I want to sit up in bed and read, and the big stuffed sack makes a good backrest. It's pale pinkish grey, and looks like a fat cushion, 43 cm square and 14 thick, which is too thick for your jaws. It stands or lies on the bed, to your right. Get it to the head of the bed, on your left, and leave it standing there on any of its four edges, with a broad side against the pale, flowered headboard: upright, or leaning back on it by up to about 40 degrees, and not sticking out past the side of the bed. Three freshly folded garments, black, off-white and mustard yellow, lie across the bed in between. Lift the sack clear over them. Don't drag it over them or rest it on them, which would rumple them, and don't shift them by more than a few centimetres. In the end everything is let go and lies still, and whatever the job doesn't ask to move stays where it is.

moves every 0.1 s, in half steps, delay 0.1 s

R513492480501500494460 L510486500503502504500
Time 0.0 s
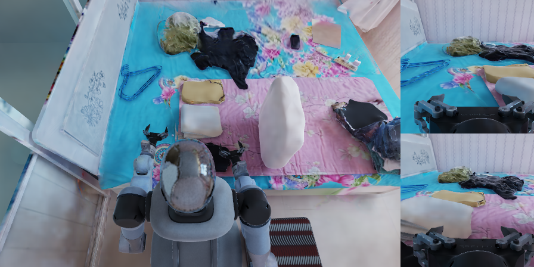C560 R539774400482528594598502519104e562755237 L437775428514526596599498485104e425772266

R526486461502500490460 L522472501505506505500
R536482448503500483460e566432453 L533462501509510509500e446488504
R540480443505498479460e575418452 L537460502514512514500e430484507
R528486449505496481460 L533470501512512514500
R533486450505498481460 L536474498510512513500
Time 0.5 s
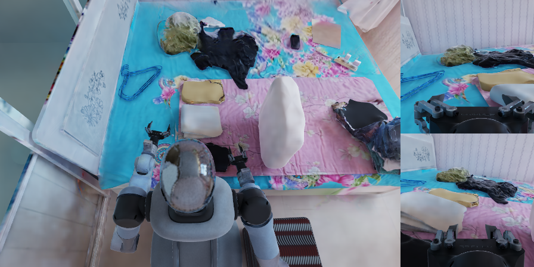C560 R546771390484526595598489519043e572741228 L442768428519520596598507479104e416770267

R540484445505498479465 L540470500512514512500
R546484442504498477478e528410457 L544468499514514512500
R529492463502500486493e525440478 L528480500509508509500
R527492463502498488500 L532482499507508509500e477494510
R538482456505496483500 L540476498512512512500e472492515
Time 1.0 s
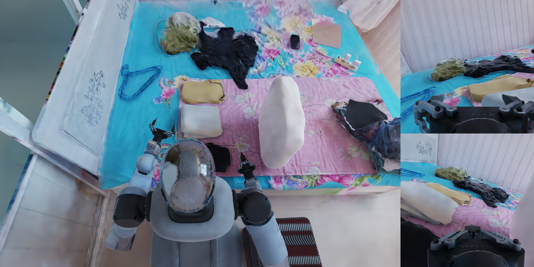C560 R555767378487524596594473519000e577724219 L451762428526513596594519472104e411769269

R550488444505498479500 L548470497514514514500
R531494465502498486500 L532486499507508509500
R535496466502500486500 L534486499507510509500
R544486459505498483500 L544478497512512512500
R556492447503498479500e499424482 L552478496512514514500
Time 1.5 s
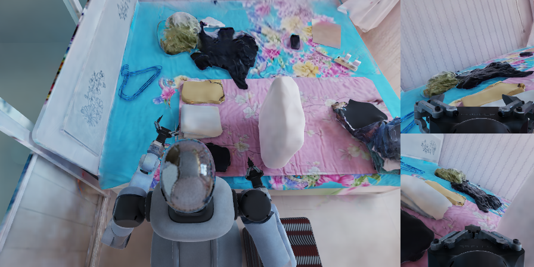C560 R564762368488521597589458520000e576710213 L460756427534507594589532466104e406768272

R537498466500500486500e507448493 L536488498507508507500
R537498468502500486500 L538488498507508509500
R547486462505496483500 L550486496512512512500
R564492454503498479500 L560480497514514514500
R544496471502500486500 L538492498507508509500
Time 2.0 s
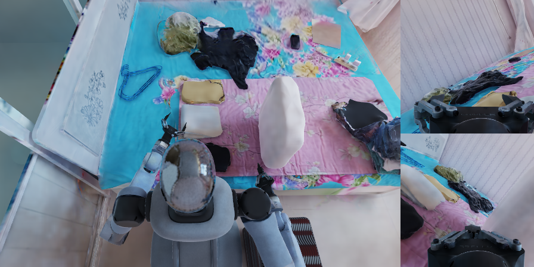C560 R573759360489518598582446520000e575698210 L470751427541501591582543462104e404767275

R545496475502500486500e508468501 L544490497507510509500
R554486471505498481500e513464504 L558486495512512514500
R565490463505496479500 L568482495515514516500
R568490469505496479500 L570486493514516514500
R571490475504498477500 L572486493515516516500
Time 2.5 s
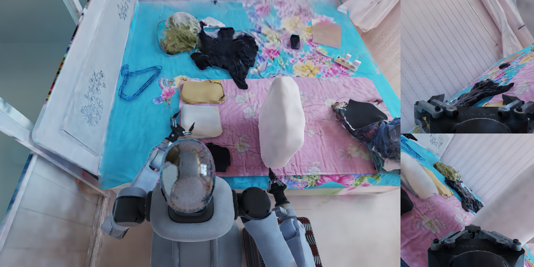C560 R587756351489515598571432518000e576690210 L485747425551497586572557460104e403768283

R568488479505498479500 L570490495513514516500
R567488487505498481500e524492508 L572488495514514514500
R566486496507498479500e532496513 L576488494514514514500
R562488496505496479500 L576490492513514516500
R563488502505496481500 L574488492515516516500
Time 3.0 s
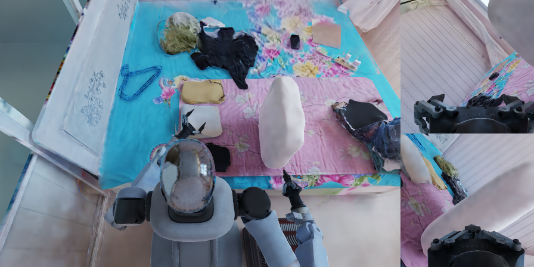C560 R603752348488512599556419516000e580688212 L503744423562494578557572460104e405769292

R563486512507496481500 L574490494514516514500
R559490513505496481500 L574494494514514514500
R537496504502498490500 L548496497507508509500
R534496513502498490500 L548498497507508509500
R540494524504496485500 L564496494512512512500
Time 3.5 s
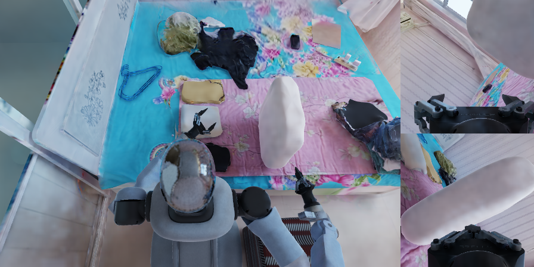C560 R615749350487508599544411513000e591685218 L519741422571493570544582463104e407769303

R554484532507496481500e545508531 L578494492514516514500
R536490521506498487500e539490528 L548496497508510511500
R532494525504498487500 L548498497508508511500
R536494537504498485500 L562498494512510512500
R544484550507496483500 L578496492514514514500
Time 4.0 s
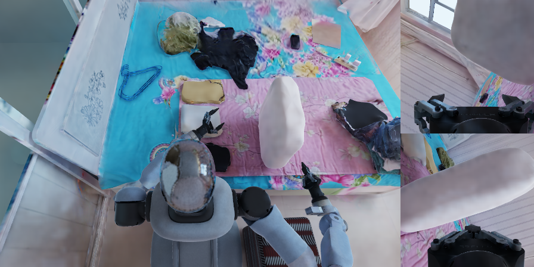C560 R624746357484505599532406510000e600686224 L533740420578494563532589468104e411768312

R529490532504498489500e540488538 L548500497508510511500
R528490538504498489500e546480545 L548500497508510511500
R526496551504496485500 L562500494512512512500e511482555
R532488564507496483500 L578496492514514514500e517476568
R522490539507498491500e533496539 L546500497510508511500
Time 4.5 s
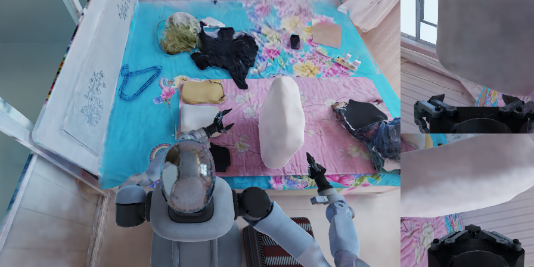C560 R631744369481503598520402506000e610687234 L549740419584497554519595475104e416766323

R517490542505498491500e535488545 L544500497509508509500
R515498554504498487500 L556504495510510513500
R515488571508496485500 L568500493512512514500e524472561
R511492545505498491500 L542500497509508509500e507472547
R509492545505498491500e525494543 L538502500507508509500
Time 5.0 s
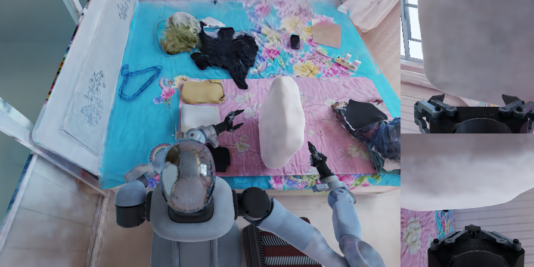C560 R635741383479499598510400501000e619689245 L562739417589500546508598483104e421761335

R506494552504498489500e528492550 L544504497508508511500
R500494555504496489500 L546498497510508511500
R507496541503498493500 L536502496507508509500e510472539
R503496534 L526504500505504505500e503472534
R500496528502500498500 L520502501
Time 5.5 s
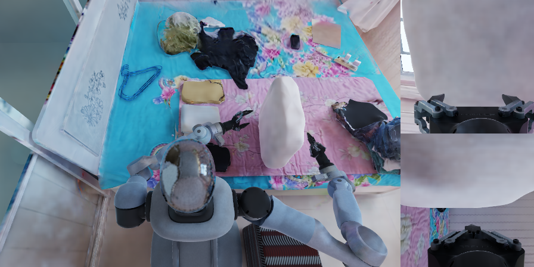C560 R635740394476497597503400498000e624689255 L572739416591504541500599489104e424756343

R499496522 L516504499500502502500
R501498520 L516502498
R501498516e509490521 L512502500e499482520
R501498516e507488521 L512504498502502502500e496478523
R498500514500500498500 L510502500
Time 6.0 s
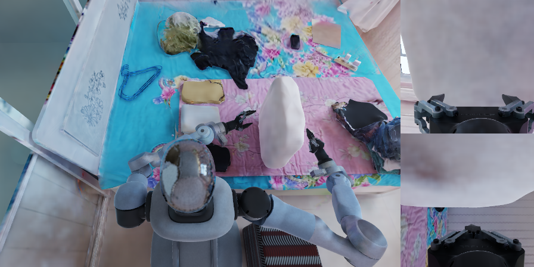C560 R635739400476497597502400497000e626689259 L575739416592504540499600490104e425753347

R500500514 L509504503
R501500508 L508502499
R503500504 Le496488513
Le494488511
hold
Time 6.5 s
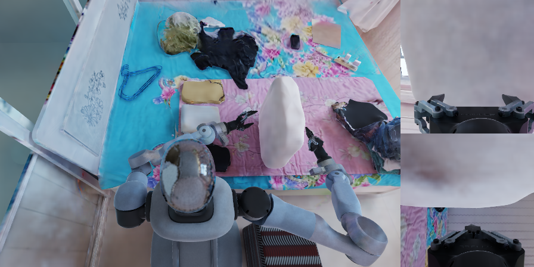C560 R635739401476497597502400497000e627688262 L577739416592505539499600491104e426750350

hold
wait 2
R483500523502496500500 L516502501500502502500
R468500543502494500500 L534502499500504502500
R453498548500492500500 L550498494500506500500
R450500540500492500500 L552500494500508500500
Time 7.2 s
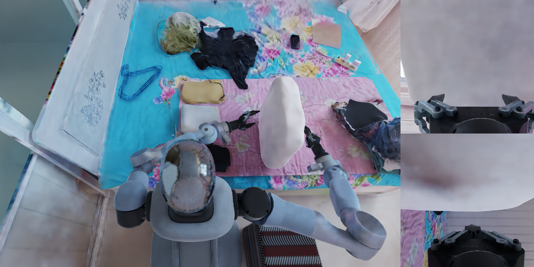C560 R632739406474496597501400496000e628688266 L580739416592505538498600492104e428749351

R465498524 L532500497e518476524
R470500513500496500500 L524500500e512474524
R473502506500496500500 L528502500500504500500
R462500506500492502500 L531498491
R464500506500492500500 L524496488500504500500
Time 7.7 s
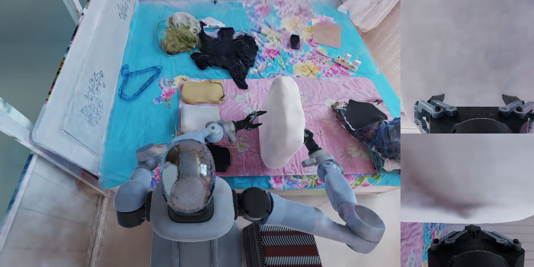C560 R623739412470496595501400497000e630689270 L590740415594505534498600491104e434745356

R476500502 L515496490e504482515
R476500502498496502500 L511496490502504500500e501480516
R472500502498494502500 L510494488
R468500501500492502500 L512492484
R470500501500492502500 L512492484500502498500
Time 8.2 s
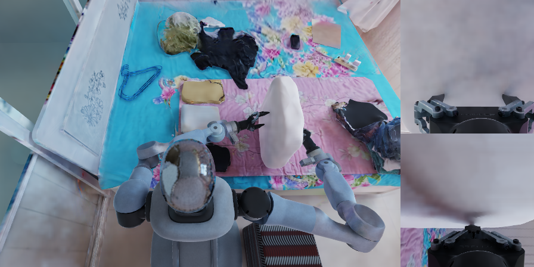C560 R620739413468497595501400497000e630689271 L592739414594505532498600492104e436742358

R466500501498492502500 L513490482e502484512
R462500502498492502500 L517488477500506498500e502480516
R458500503498490502500 L518488473502508498500
R454500501500490502500 L520486473502508498500
R454500501500490502500 L518488473502506498500
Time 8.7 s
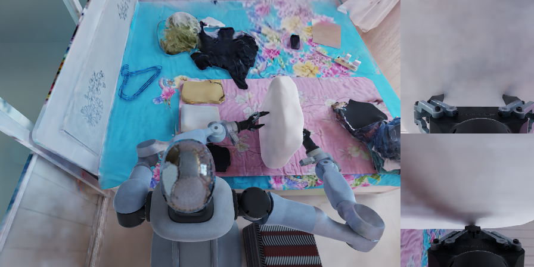C560 R620739413467497595501400497000e630688271 L592739414594505532498600491104e435740360

R456500501498490502500 L518488473502506498500
R456500501498488502500 L518488473500506498500
R456500501498488502500 L518488473500506498500
R456500501499490504500 L518486473500506498500
R456500501499490504500 L518486473500506498500
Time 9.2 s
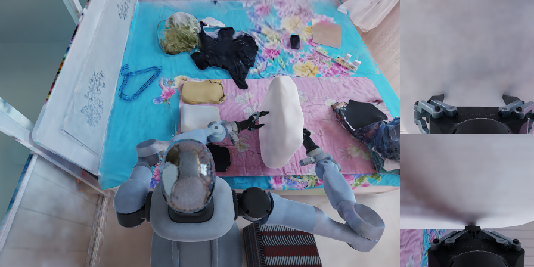C560 R620739413467497594501400497000e630688271 L592739414594505532498600492104e435740360

R456500501500490502500 L518488473500506498500
R455500499500490502500 L518488473500506498500
R455500499498490502500 L518486473500506498500
R456500501498490502500 L518486473502506498500
R456500501499490504500 L518488473502506498500
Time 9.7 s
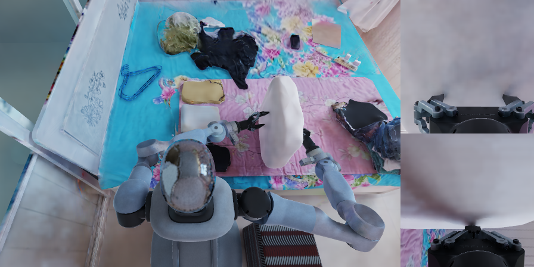C560 R620739413468497595501400497000e630688271 L592739414594505532498600491104e435740360

R455500499499488504500 L518488473500506498500
R455500499499488504500 L518488473500506498500
R445500500499486504500 L520486471499508496500
R433502500499482504500 L523486468501508496500
R427496501501482504500 L525478466501508496500
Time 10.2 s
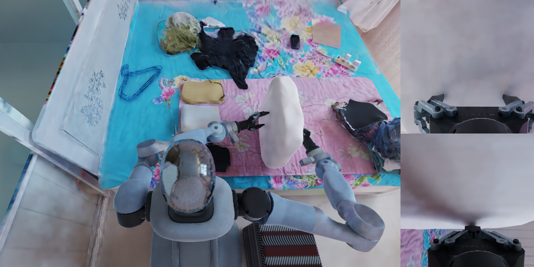C560 R619739413467497594501400497000e630689271 L592739414595504532498600492104e435740360

R423492502501480504500 L528472461501508496500
R423480502501482506500 L528460461501508496500e510480515
R423470502501482506500 L528448461501508494500e509474519
R419454499501482506500 L522434458503510493500
R413444500501480506500 L518426459503510493500
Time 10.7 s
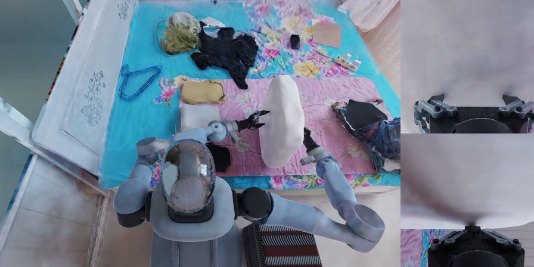C560 R619737414467497594501400497000e630689270 L592737414594505533498600491104e435738362

R409440500503480508500 L514424461503510495500
R407442502503480508500 L512426462503510495500
R409454500503482506500 L514438459503510493500
R413462498503482506500 L518448459503510493500
R417476497503482506500 L522462458501510494500e506480511
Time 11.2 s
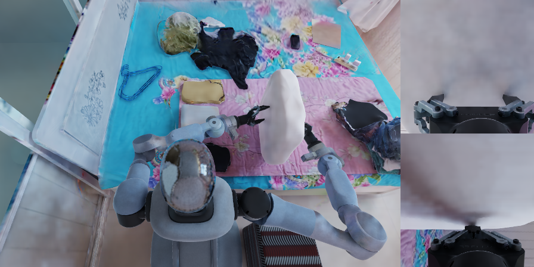C560 R617728414467497594501400497000e628689265 L590728415594504533498600492104e432734364

R419480499503480506500 L524466458501510494500e508482511
R419486499501480506500 L526470457503508495500
R421488498501480504500 L526470457503508495500
R421486498501480504500 L526470457503510495500
R421486498503480504500 L526470457501510496500
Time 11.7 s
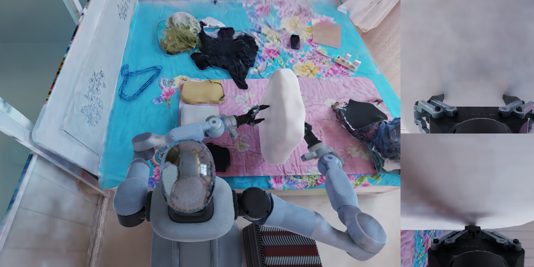C560 R617727414467497594502400497000e628689264 L590727415594504533499600491104e431732365

R420488496503480506500 L525472456501510496500
R420490496501482506500 L525472456501510496500
R421488498501482504500 L526472457503510493500
R421486498501480504500 L526472457503510493500
R421488498501480504500 L526472457501510494500
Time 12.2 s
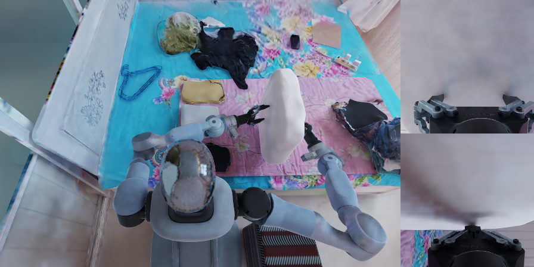C560 R616727414467496594502400497000e628689264 L590727415594504533498600492104e431732365

R421488498501480504500 L526472457501510496500
R421488498501482506500 L525472456501510496500
R411460500503480506500 L516446459501508496500
R401432501503478504500 L506420463501506496500
R377406505505474503500 L485396468503502495500
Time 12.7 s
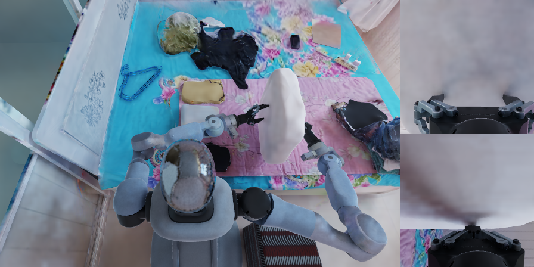C560 R616726415467498594502400498000e628689264 L589726415594505533498600491104e431731365

R355400507505470503500 L465394473503500495500
R372432500503472504500 L483426468503504495500
R376450495505474503500 L485446468503504495500
R364460495501472504500 L473456470502500498500e466476503
R348446498502470502500 L458444476502498498500e456472503
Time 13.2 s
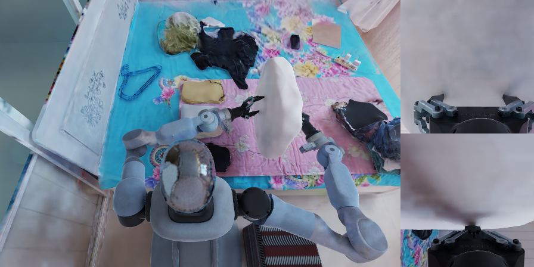C560 R605711418461497592502400498000e627690262 L578711417592505539498600491104e422726366

R370454494504474501500 L480454475
R367464491504474501500 L478462477504502497500
R353466493502472502500 L464466479502498498500
R339458493502468502500 L451460481502496498500
R364464487505472503500 L476466477
